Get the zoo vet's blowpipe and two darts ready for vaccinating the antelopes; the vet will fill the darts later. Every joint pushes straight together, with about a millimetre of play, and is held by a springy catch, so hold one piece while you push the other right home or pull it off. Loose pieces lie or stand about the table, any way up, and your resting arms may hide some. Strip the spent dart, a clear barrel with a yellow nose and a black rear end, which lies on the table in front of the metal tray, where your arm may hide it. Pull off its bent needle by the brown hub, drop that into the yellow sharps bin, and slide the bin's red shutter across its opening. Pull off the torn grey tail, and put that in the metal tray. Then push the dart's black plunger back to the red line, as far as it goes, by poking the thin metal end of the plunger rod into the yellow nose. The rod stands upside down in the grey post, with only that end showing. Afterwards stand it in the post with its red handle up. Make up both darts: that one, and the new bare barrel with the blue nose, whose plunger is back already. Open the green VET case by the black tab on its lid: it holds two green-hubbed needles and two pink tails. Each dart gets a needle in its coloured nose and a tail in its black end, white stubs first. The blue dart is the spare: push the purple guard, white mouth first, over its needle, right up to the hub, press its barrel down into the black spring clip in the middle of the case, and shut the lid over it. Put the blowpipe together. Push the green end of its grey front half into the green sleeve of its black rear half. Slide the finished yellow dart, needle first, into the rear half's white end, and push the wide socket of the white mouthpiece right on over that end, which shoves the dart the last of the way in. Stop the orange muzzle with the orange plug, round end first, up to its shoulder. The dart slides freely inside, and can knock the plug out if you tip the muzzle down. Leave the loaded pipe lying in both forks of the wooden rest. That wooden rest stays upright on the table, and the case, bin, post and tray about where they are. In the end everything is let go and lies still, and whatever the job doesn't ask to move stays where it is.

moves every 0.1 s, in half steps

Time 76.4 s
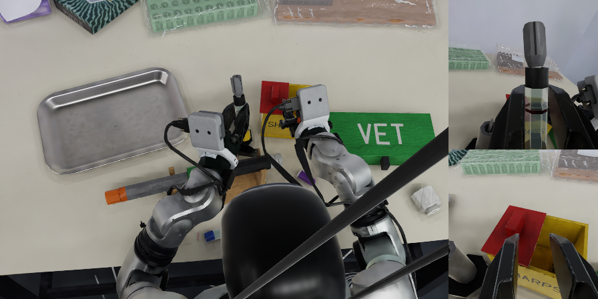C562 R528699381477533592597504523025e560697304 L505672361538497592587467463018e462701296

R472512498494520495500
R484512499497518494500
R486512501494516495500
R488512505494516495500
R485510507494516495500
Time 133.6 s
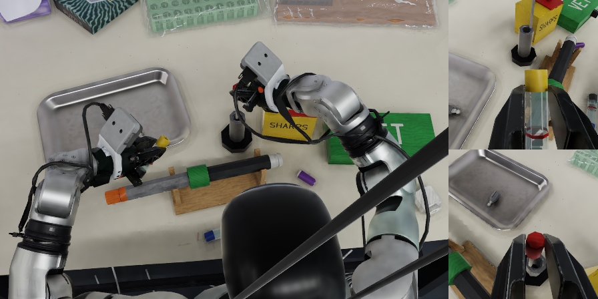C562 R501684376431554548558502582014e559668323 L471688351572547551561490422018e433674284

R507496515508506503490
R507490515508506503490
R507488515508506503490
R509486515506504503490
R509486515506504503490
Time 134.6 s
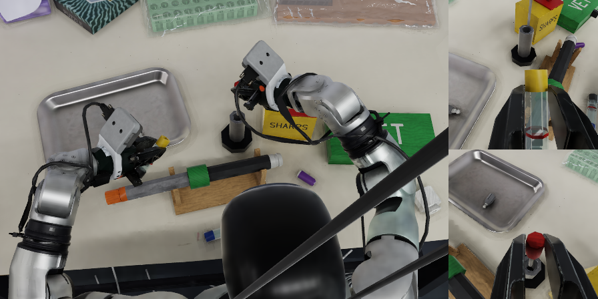C562 R502684378432553551559500580014e559669323 L471688351572547551562490422018e433674284

hold
hold
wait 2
R500506500
R500510500
R500514502502500502490
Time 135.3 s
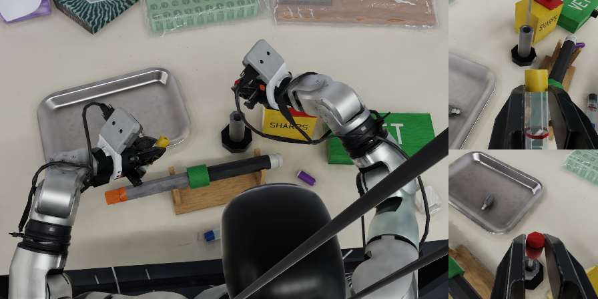C562 R502683378432552551560499580014e559669323 L471688351572547551562490422018e433674284

R500520500
R498526498
R496530498
R496536498
R496538498
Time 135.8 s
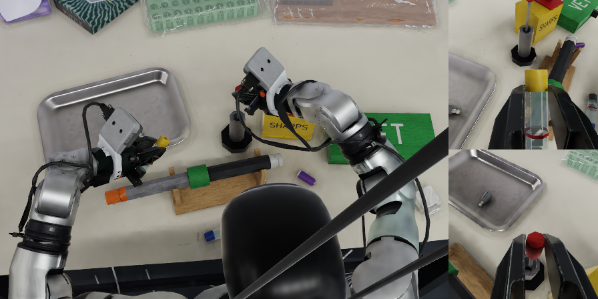C562 R503688379431551552560499580014e559672322 L471688351572547551562490422018e433674284

R498540498
R496542498
R496544498
R496544496
R498532496
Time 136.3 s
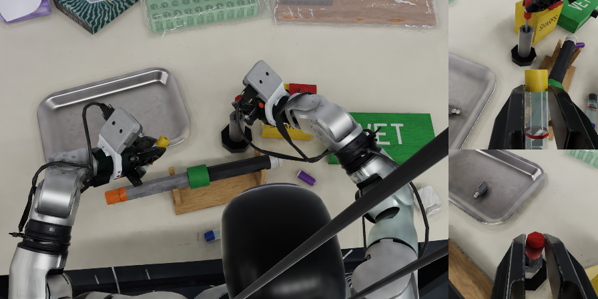C562 R503696379432551552560499580014e560676320 L471688351572547551562490422018e433674284

R496528498
R496528498
R496532496
R498526496
R496522496
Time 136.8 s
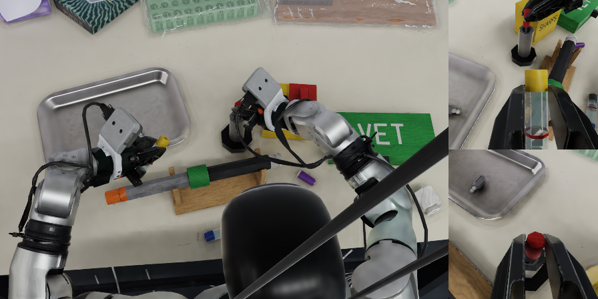C562 R503701379432551552560499580014e559679319 L471688351572547551562490422018e433674284

R496518496
R497520494
R499520494
R496520496
R496518496
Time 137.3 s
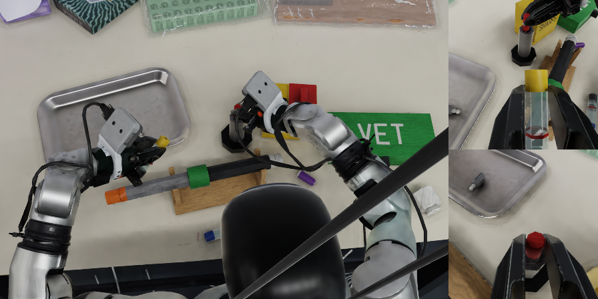C562 R502703379431550552560499580014e559680319 L471688351572547551562490422018e433674284

R498518496
R501516494
R501516494496500498514
R501516494496500498512
R501516494496500498510
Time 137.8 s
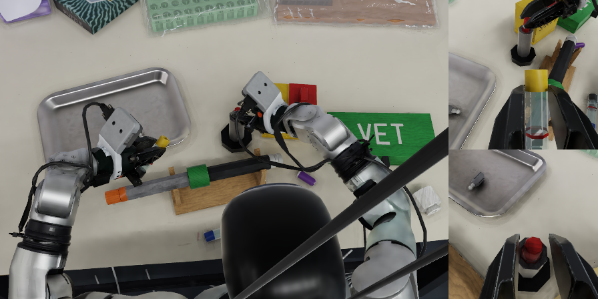C562 R502704379431550552560499580025e559680319 L471688351572547551562490422018e433674284

R499512494
R498508496
R498504496
hold
hold
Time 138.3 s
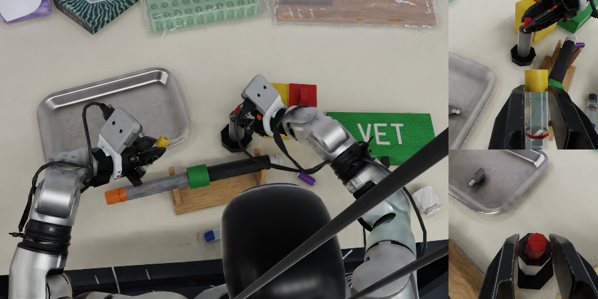C562 R502705378431551552560499580025e559681319 L471688351572547551562490422018e433674284

hold
hold
R504494496
R511488493
R517480487
R521472486
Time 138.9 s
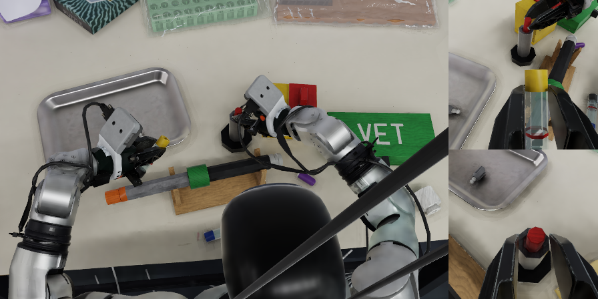C562 R504704377432552552560498580025e562680318 L471688351572547551562490422018e433674284

R522468482
R522464480
R544474474498512502500
R563486469496522502500
R546490476496518502500
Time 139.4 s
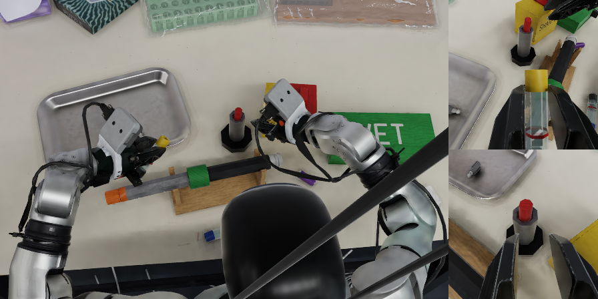C562 R514700372437553556566499575025e569681313 L471688351572547551562490422018e433674284

R546490476498518502500
R559496473498522502500
R571502466498526502500
R569498468500526502500
R569502468500526502500
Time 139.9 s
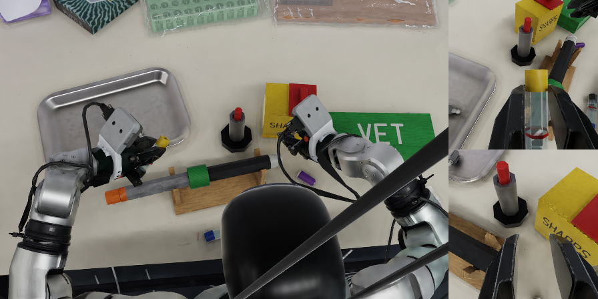C562 R527702365447555565578501563025e577685304 L471688351572547551562490422018e433674284

R571504470500526500500
R571508470500526500500
R573512470500526500500
R571514472500526500500
R570512476500526502492
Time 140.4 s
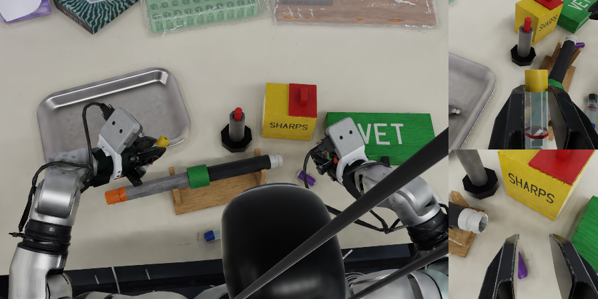C562 R542707357461557572589501546024e583687291 L471688351572547551562490422018e433674284

R570516476500526500492
R572518478500526500494
R572522480500526498491
R578524485502530496491
R574528484500528498495
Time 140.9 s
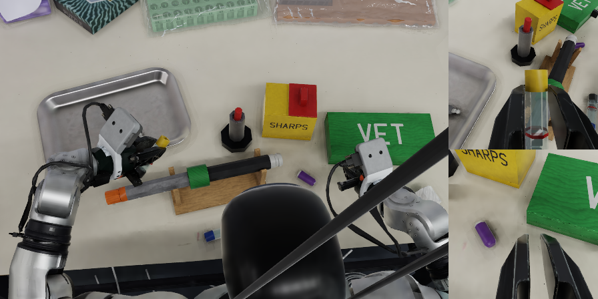C562 R556713352475559576595502530010e586688279 L471688351572547551562490422018e433674284

R573530486500530498490
R573532490500528498491
R567534490498526496500
R551524492498520496500
R541522495498516498500
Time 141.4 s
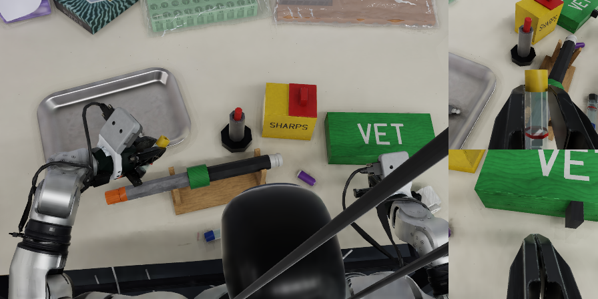C562 R569719350490560580599502511000e585690272 L471688351572547551562490422018e433674284

R538522497498516498500
R537524495496516498500
R531522495496514498500
R527520494496510498500
R525518494496510498500
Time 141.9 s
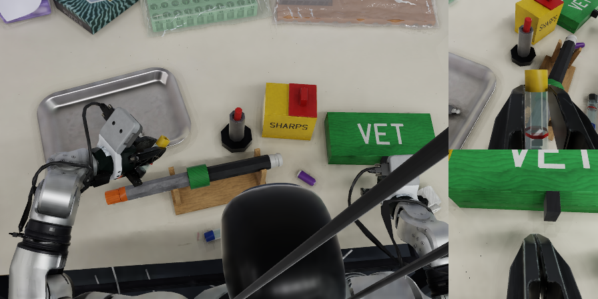C562 R574722350498560580600501502000e583691271 L471688351572547551562490422018e433674284

R523516494496508498500
R521518494496508498500
R520516496498508498500
R514512495498506498500
R510508495
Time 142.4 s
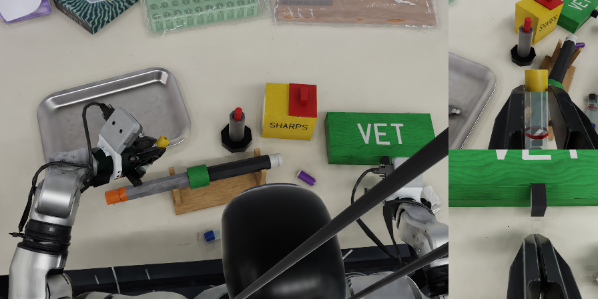C562 R577724350502561579600501497000e583692271 L471688351572547551562490422018e433674284

R506506495
R506506495
R506506495
R506506495
R505504494
R502502496
hold
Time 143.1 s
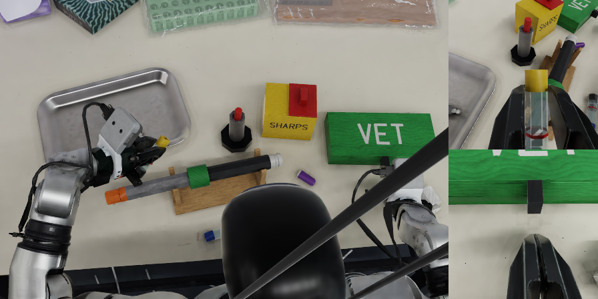C562 R578725350503561579600500496000e583692271 L471688351572547551562490422018e433674284

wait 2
R501506508
R500512518
R502516524
R502518524
R502516524
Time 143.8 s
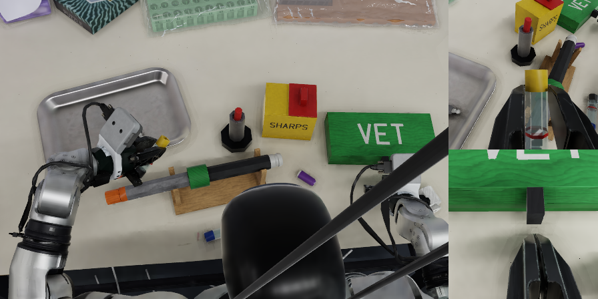C562 R578727354503561579600500496000e582693274 L471688351572547551562490422018e433674284

R502512524
R501498516502500500500
R499490508504500500500
R497476506508500501500
R497466508512500501500
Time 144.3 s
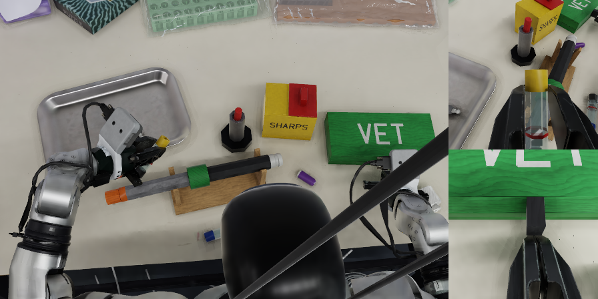C562 R579727356503561579600499497000e582693276 L471688351572547551562490422018e433674284

R499454512516500501500
R499446516518500502500
R498438522522500502500
R500432528524500500500
R499428536526500500500
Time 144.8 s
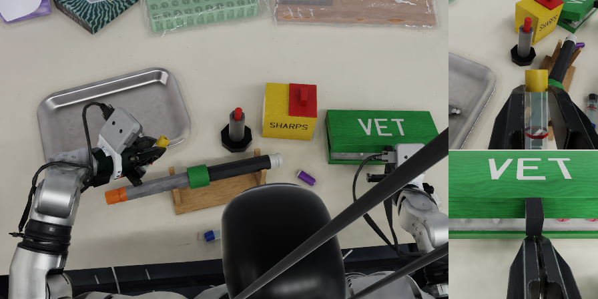C562 R579718358504552585600499497000e583692276 L471688351572547551562490422018e433674284

R499428540526500500500
R500428548526500500500
R500434552526500500500
R503442556528500500500
R505448557528500500500
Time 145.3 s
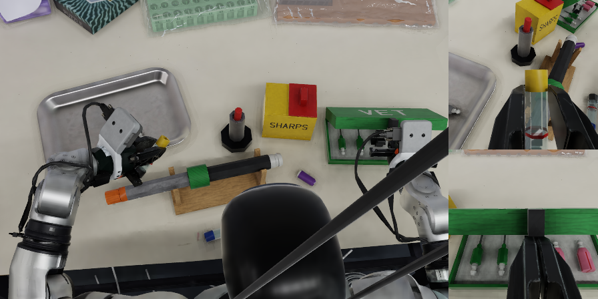C562 R578706367503537593600500497000e583692281 L471688351572547551562490422018e433674284

R505458561526500500500
R505462563526500498500
R505472563526500498500
R503478558524500498500
R503486554522500498500
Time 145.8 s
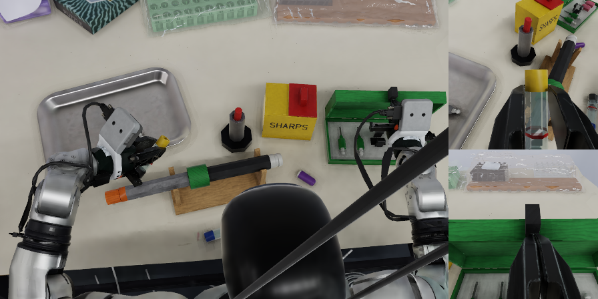C562 R579699381503519598600500497000e579693290 L471688351572547551562490422018e433674284

R502490550520500498500
R500494542516500499500
R499496536514500499500
R497494510508500499500
R495494490
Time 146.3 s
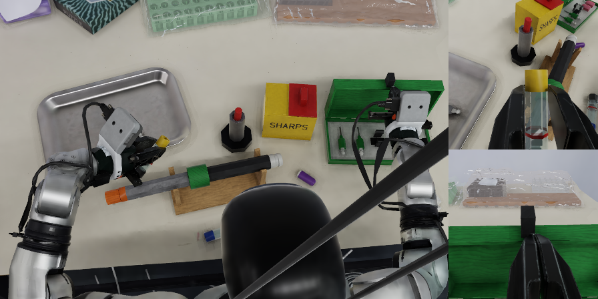C562 R581699388505509599600500495000e575694296 L471688351572547551562490422018e433674284

R490492479
R493486489
R493482493506498503500
R495486492
R495488488
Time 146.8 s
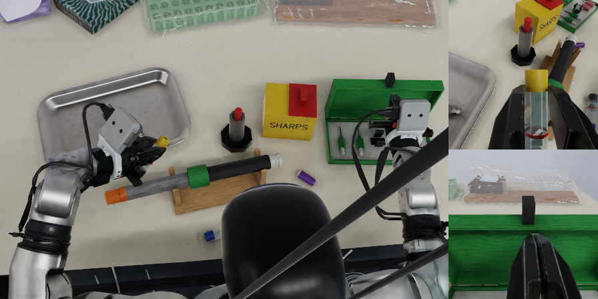C562 R580700384505510599600499495000e576695292 L471688351572547551562490422018e433674284

R493484487
R493486487
R495486494
R494486499
R496488504
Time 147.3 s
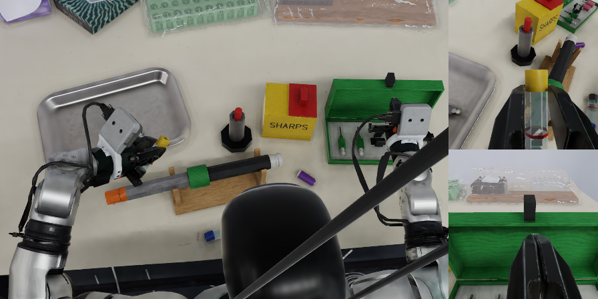C562 R580699381504509600600499496000e577696289 L471688351572547551562490422018e433674284

R496490502
R498492502
R498492504
R498492504
R498494502
